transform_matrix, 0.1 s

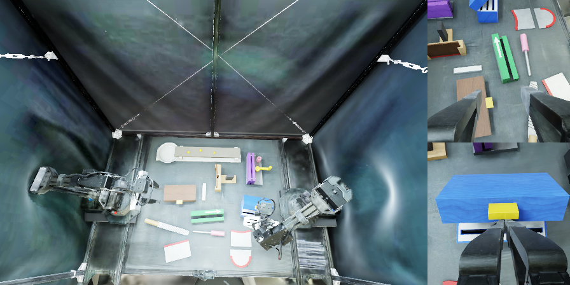R -41 -230 142, 67 -8 -74, -13 -99 -1, 0. L -12 215 313, -5 -78 -62, -100 6 0, 40. Camera -218 -1 1239, 44 -1 -90, 2 -100 2
right matrix: 0.733 -0.130 0.667 -0.041 -0.103 -0.991 -0.080 -0.230 0.672 -0.010 -0.740 0.142; gripper: 0.000
left matrix: -0.041 -0.998 -0.049 -0.012 -0.618 0.064 -0.784 0.215 0.785 -0.002 -0.619 0.313; gripper: 0.040

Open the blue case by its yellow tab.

right matrix: 0.787 -0.138 0.601 -0.022 -0.109 -0.990 -0.086 -0.231 0.607 0.002 -0.795 0.149
left matrix: -0.053 -0.997 -0.051 -0.012 -0.645 0.073 -0.761 0.210 0.763 -0.008 -0.647 0.301
